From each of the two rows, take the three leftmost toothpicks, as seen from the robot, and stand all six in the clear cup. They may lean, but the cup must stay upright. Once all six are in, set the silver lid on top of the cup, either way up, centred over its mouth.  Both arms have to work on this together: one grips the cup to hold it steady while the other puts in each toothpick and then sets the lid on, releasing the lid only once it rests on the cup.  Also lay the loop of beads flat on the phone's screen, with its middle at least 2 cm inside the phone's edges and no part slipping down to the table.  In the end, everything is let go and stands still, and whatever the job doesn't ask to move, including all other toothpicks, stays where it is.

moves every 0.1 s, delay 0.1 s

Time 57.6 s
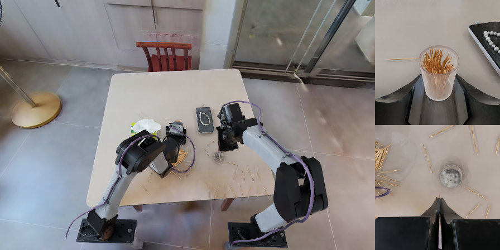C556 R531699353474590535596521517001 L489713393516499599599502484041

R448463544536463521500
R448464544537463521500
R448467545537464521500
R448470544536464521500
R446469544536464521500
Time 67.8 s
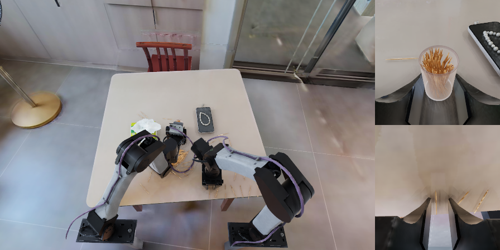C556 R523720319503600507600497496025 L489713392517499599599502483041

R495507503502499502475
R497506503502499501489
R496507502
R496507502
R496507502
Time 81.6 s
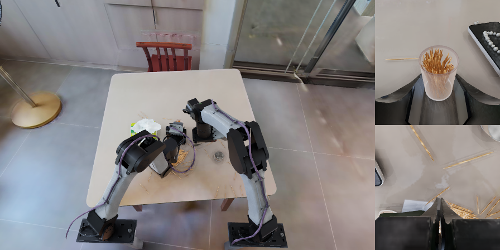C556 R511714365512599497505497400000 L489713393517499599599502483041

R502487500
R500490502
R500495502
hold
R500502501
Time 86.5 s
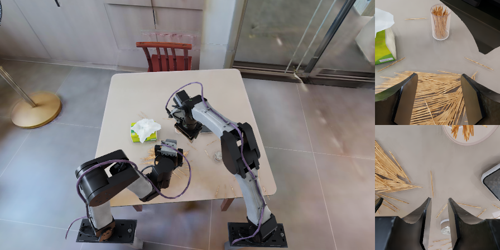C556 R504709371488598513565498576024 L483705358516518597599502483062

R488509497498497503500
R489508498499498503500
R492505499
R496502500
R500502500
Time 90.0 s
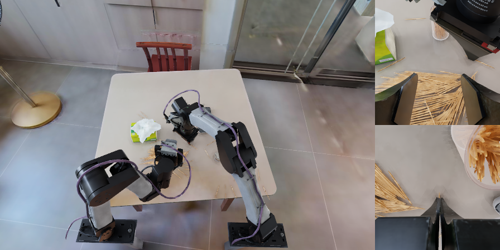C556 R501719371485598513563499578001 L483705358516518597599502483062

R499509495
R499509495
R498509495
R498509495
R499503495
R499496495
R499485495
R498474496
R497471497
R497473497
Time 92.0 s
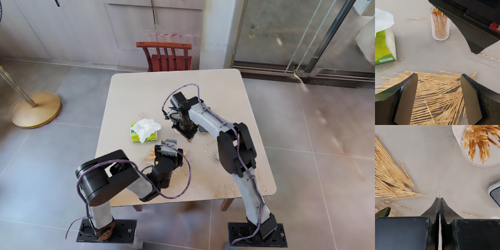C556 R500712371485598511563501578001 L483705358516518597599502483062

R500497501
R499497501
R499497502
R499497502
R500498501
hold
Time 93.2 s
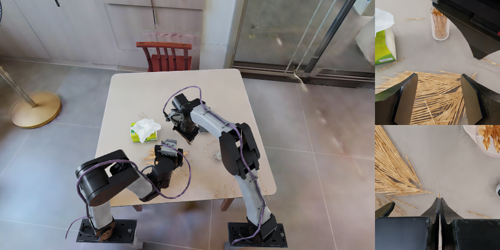C556 R501712367479597510562505579001 L483705358516518597599502483062

R504458537525489540500 L502499517
R497459538527487543500 L506498540506500499500
R490461536527485543500 L510492562510501498500
R483463535528484544500 L513498571513502498500
R480461533529483544500 L514504567514504499500
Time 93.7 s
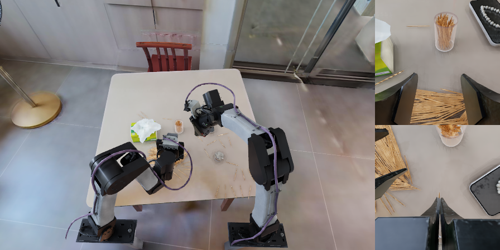C556 R507701375440575526553514583001 L483708371512514598599501488062

R475461531530484542500 L515507554513506499500
R472458529530485541500 L514505545513506499500
R472462525527487536500 L512497533511505499500
R476471520523489531500 L510492525509505499500
R485485514516492522500 L507489514506504500500
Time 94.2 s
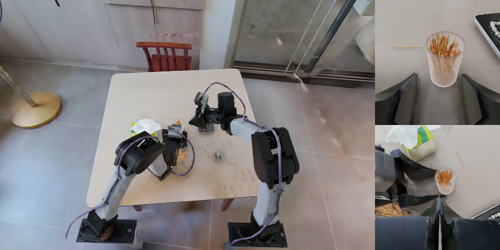C556 R499691385411532531536509593001 L487715390513503599599501487062

R492492510512495516500 L505490509504503500500
R498493507509497510500 L504493506503503501500
R502497505507498507500 L503495505502503501500
R504503503504499504500 L503495505502503501500
R505508503503500502500 L502495505502502501500
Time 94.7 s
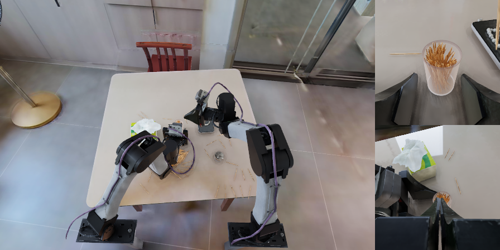C556 R495686388405514529529504596001 L488714391514501599599501486062

R505511503 L502495504502502500471
R506512503 L502497503502501500471
R505511502 L501499501501501500483
R503506502 L500500500500500500493
L500500500500500500493
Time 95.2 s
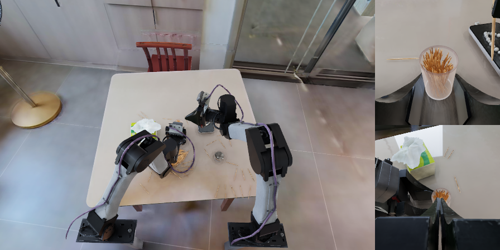C556 R497689388405513529530504595001 L489713392516499599599501484041

R499497501 L499500500500500500493
hold
hold
hold
hold
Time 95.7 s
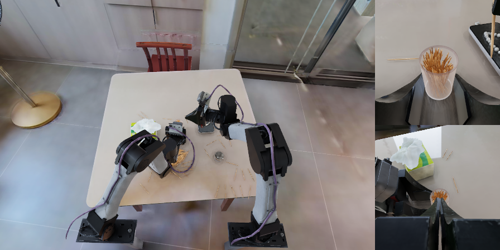C556 R497688388405512529530502596001 L489713393516499599599501484041

R493500502
R487500504
R475499509
R464497514
R468503514
R480514511
R496525509499504500500
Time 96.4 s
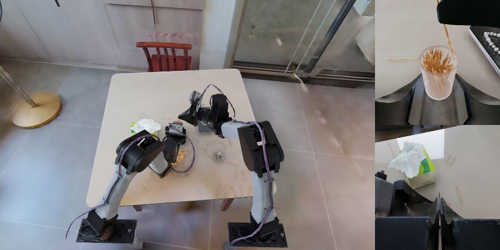C556 R488691390404512526526503596001 L489713393516499599599501484041

R502527508501504500500
R504519507502504500500
R503514505502503500500
R503506506503503500500
R503503506503503500500
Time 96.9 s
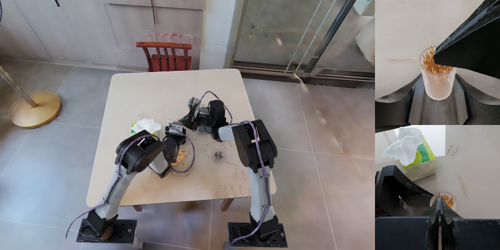C556 R487700390404512526527504596001 L489713393516499599599501484041

R503502506502503500500
R503502506501503500500
R503502505
R503503505
R502503504500503500514
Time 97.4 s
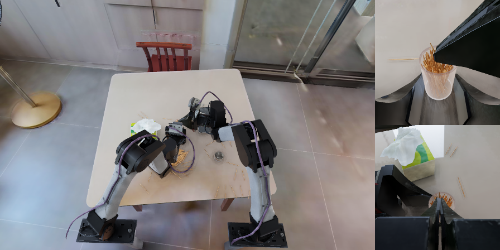C556 R488700390404511527527502596001 L489713393516499599599501484041

R501503503500502500511
R501502502500501500508
hold
hold
hold
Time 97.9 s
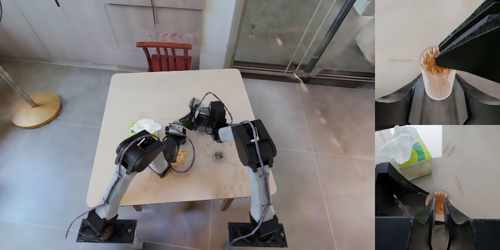C556 R488701391405512529529502596011 L489713392516499599599501484041

R507495498
R514491496
R534484485496504498513
R550475474492508495514
R554475460483516491509
R545474455480521488500
R530481451476525485500
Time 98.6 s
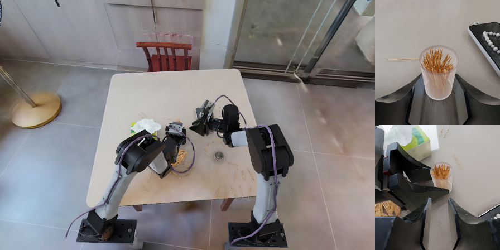C556 R504698383410520539542512590025 L489713392517499599599502483041

R523494449472527484500
R522506446467530483500
R526512443464531482500
R529513442463533481500
R532512441464534481500
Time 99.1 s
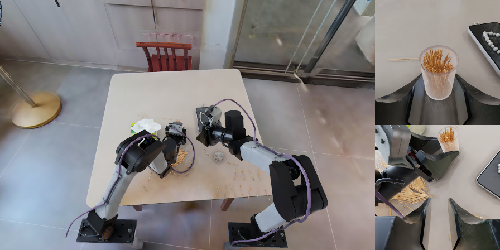C556 R512694365432549555572527564025 L489713392517499599599501483041

R533512438464534481500
R535508438464535481500
R535502440466535481500
R534496441468535481500
R534496438468535481500
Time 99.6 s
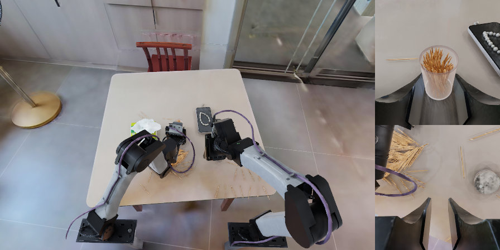C556 R520699344467583545594528518025 L489713392517499599599501483041

R535498435468534481500
R535505436469533482500
R534513436469531482500
R526524451477523485500
R519533463483514489500
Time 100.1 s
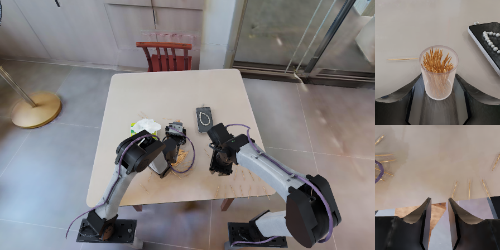C556 R528702327495598520596510473025 L489713392517499599599501483041

R514530473489507492500
R509522483494503495500
R503508493
R502502495
R503499493
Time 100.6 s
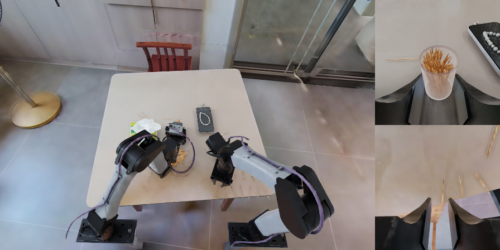C556 R531712321502599510593502463025 L489713392517499599599501483041

R505499491498499497500
R505499489497499497500
R506499489497499497500
R505499489497499497500
R505498490497499497500
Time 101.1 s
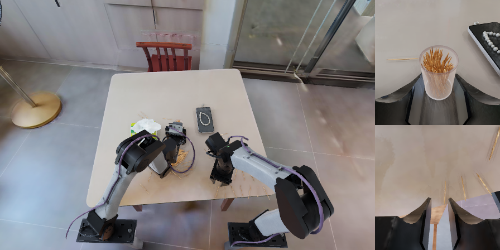C556 R531713321502599511593502463025 L489713392517499599599501483041

R505498492498500498500
R504498495
R502498497
R501497499
R500497501
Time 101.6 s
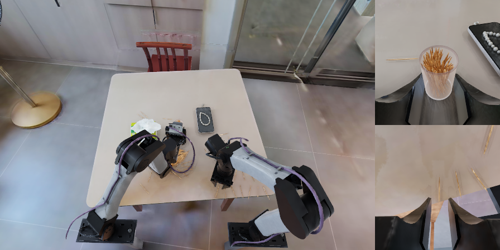C556 R532713318505600508593498463025 L489713392517499599599501483041

R500498501
hold
hold
hold
R500507502
R500513503
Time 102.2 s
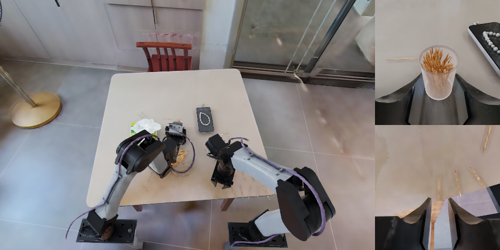C556 R532712318504600508593499463025 L489713392517499599599501483041

R500517505
R497518508
R496516509
R496515509
R496513508
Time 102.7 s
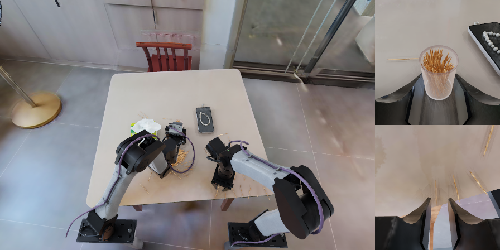C556 R533716317505600508593498463025 L489713392517499599599501483041

R497512508
R497512507
R497512507
R498512506
R498511506
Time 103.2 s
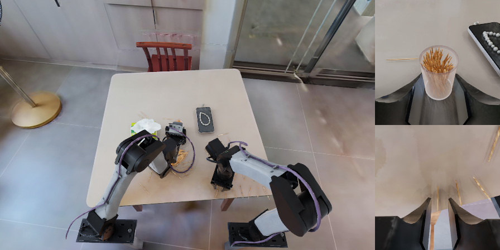C556 R532719317504600508593499463025 L489713392517499599599501483041

R498510506
R498508506
R498507505
R498507505
R499507505500500500475
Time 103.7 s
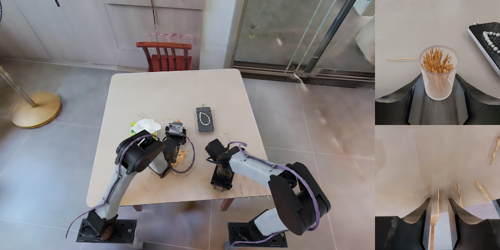C556 R532720318504600509593499463025 L489713392517499599599501483041

R499506504500500500475
R499506503499500500488
R495506504
R495506504
R495506504
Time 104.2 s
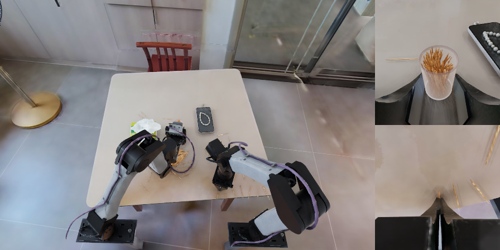C556 R533720317506600507593497463001 L489713392517499599599501483041

R495506504
R495506504
R495498504
R495490504
R493467509503497503500
R489444515506494504500
R482432529514485508500
R479431537520477511500
R479448540523470512500
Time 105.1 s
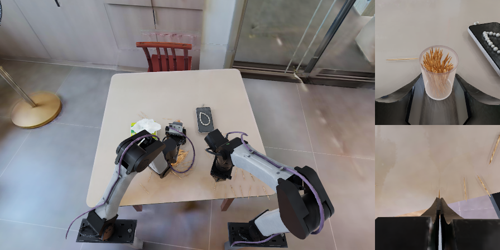C556 R529707325500598517595506469001 L489713392517499599599501483041

R477462543524467513500
R472469550527465515500
R464468558532463519500
R459466562534462520500
R458467562535461521500
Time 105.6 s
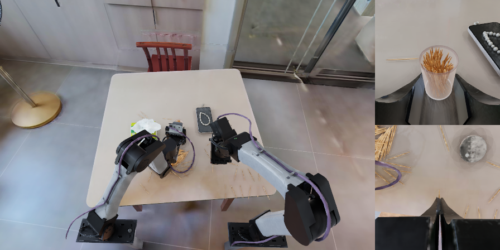C556 R524698341478590538598520507001 L489713392517499599599501483041

R457470561535460520500
R457472559535460520500
R455470558536460520500
R454464559538459521500
R450459561540459522500
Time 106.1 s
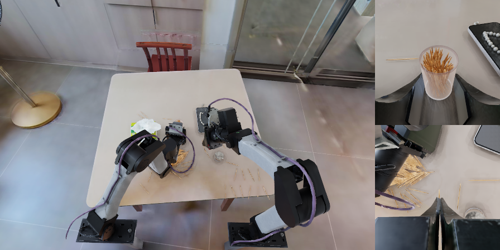C556 R515697361445569548581529552001 L489713392517499599599501483041

R447451564542459523500
R441449562542461523500
R438451557540463521500
R441458544533470518500
R446463533527476514500
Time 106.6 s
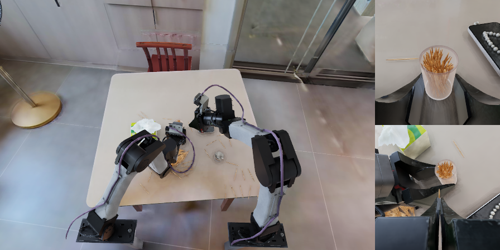C556 R499694385417540539549519585001 L489713392517499599599501483041

R456467518521482511500
R463469511517486509500
R475473505514489507500
R483475504511492506500
R487477502510493505500
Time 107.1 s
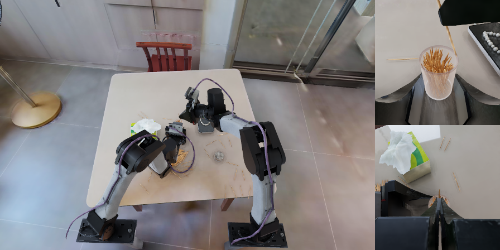C556 R489691392410529532536509593001 L489713392517499599599501483041

R487477502509493505500
R487478502509493505500
R487478502509494505500
R489482501508495504500
R492488499505496502500
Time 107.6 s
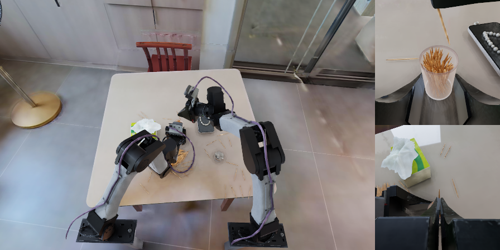C556 R487688393408525531533505594001 L489713392517499599599501483041

R496494500503498501500
R500498501
R501502501
R501503500
R502503500
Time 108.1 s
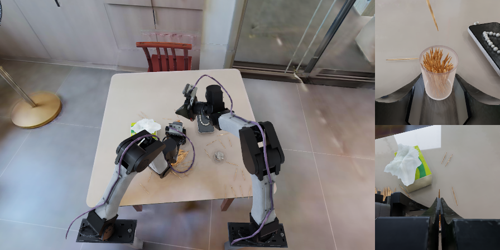C556 R486685393407522529530502595001 L489713392517499599599501483041

R502503500
R501503500
R502503500
R501503500
R501503500
R501503500
R502509500
R502515500
R505526499
R507534498
R509536498
R509533498
R509522500
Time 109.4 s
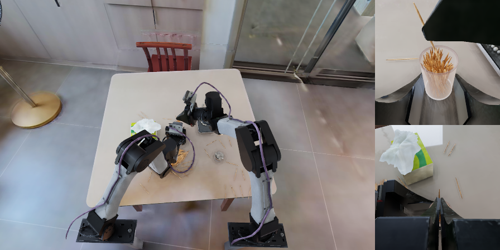C556 R486696391407523528530504595001 L489713392517499599599501483041

R509514501
R507505501
R505502500
R504501499
R504502498
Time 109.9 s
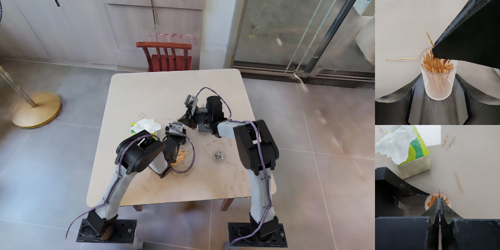C556 R488700392407523529531502595001 L489713392517499599599501483041

R504503498499499501514
R504503498499499500511
R504503498499499500508
R502503498
R501502498
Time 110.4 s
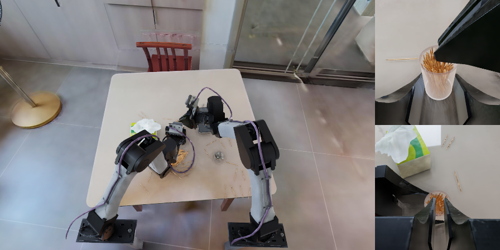C556 R488700392407522529530502595011 L489713392517499599599501483041

hold
R508497498
R515493496
R535485485497504498511
R551474475494507496511
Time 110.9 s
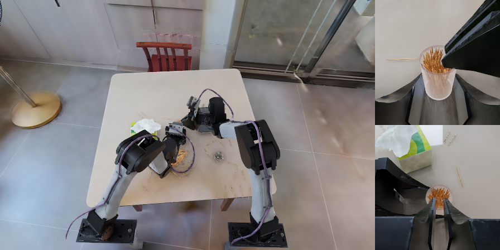C556 R491701390406522527529503596013 L489713392517499598598502483041

R559475460485517489507
R553473453481523485500
R541480447478527481500
R535492443473530479500
R535505441468533477500
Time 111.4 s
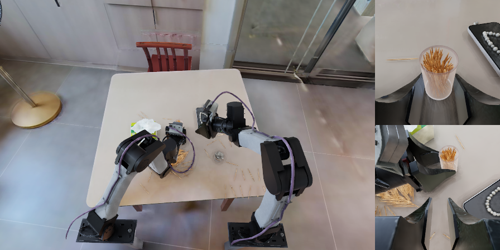C556 R510694374418539541550514586022 L489713392517499598598502483041

R538512438465535476500
R542512436465536475500
R545511434465537475500
R547510431466538475500
R549508430466538474500
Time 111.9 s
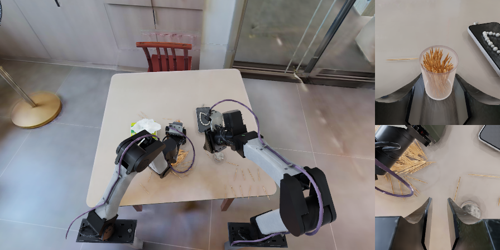C556 R520696353448573544580525554022 L489713392517499598598502483041

R549506430467538474500
R548502431469538474500
R546504435472536474500
R544507437475534475500
R534517454483526481500
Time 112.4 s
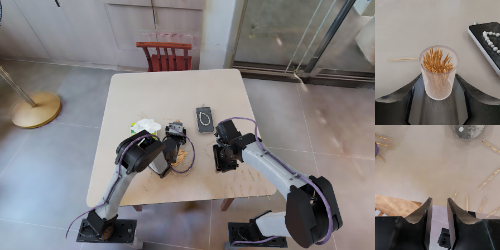C556 R532702329484597520599514510022 L489713392517499598598502483041

R526529467489518485500
R519528477493511489500
R512520489497506492500
R506508498501504495500
R505501500503502496500
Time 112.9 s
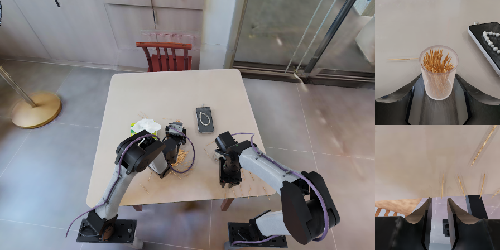C556 R538712318497600507600503492022 L489713392517499598598502483041

R506499499502502495500
R507498497501502495500
R507498496500502495500
R507498495500502495500
R507498495500501495500
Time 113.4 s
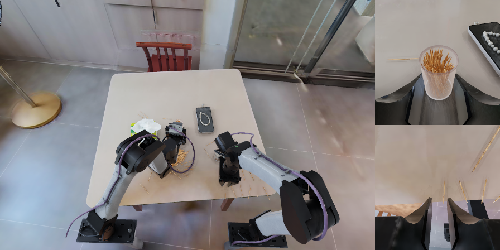C556 R538713320498600509600503491022 L489713392517499598598502483041

R506497495500501496500
R505497495499501497500
R504497495
R502497496
R501497498
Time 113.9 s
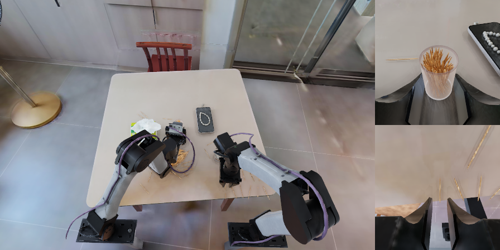C556 R539712318502600509599499490022 L489713392517499598599502483041

hold
hold
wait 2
R499507502
R499515503
R499519504500499501500
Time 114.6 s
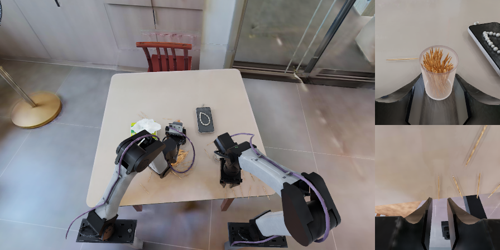C556 R540713317502600508599498490022 L489713392517499599599502483041

R497520507
R496517509
R496514509
R496512508
R497512507
